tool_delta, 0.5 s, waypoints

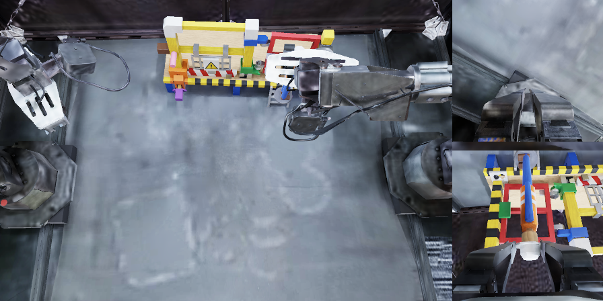R 145 546 375, 1 71 71, -100 -4 5, 29. L -315 574 254, 0 100 -1, 55 -1 -84, 4. Camera 787, 0 95 31, 100 0 0

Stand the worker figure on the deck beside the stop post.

R469500526499499500471 L500500500500500500499
